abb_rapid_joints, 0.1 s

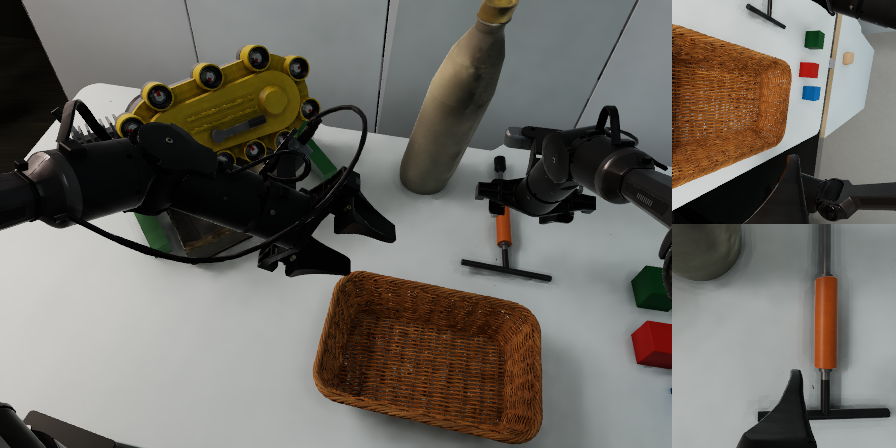R joints 10 122 -90 -10 41 18, 489 -215 100, 35 1 -94, 2 -100 0, 69. L joints -27 83 -52 -70 45 7, 252 14 279, 14 -83 -55, 9 -54 84, 70. Camera -54 -6 715, 60 9 -79, 18 -98 2
T_ROB_R: MoveAbsJ [10.4,121.7,-89.6,-10.0,41.0,18.0], vmax, fine, tool0;
T_ROB_R: g_MoveTo 69.1;
T_ROB_L: MoveAbsJ [-27.3,83.0,-52.3,-70.1,44.8,7.1], vmax, fine, tool0;
T_ROB_L: g_MoveTo 69.6;

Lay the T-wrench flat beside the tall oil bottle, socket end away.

Stop;
